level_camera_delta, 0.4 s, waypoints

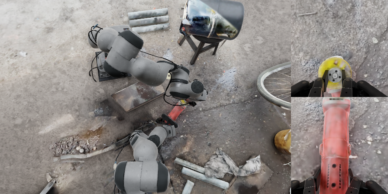R 155 1436 157, 32 86 39, 77 0 -64, 53. L 278 1370 303, 3 100 3, 60 0 -80, 29. Camera 1465, 0 97 23, 100 0 0

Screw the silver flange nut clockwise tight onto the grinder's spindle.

R500500500500500500460 L501501501503587503472
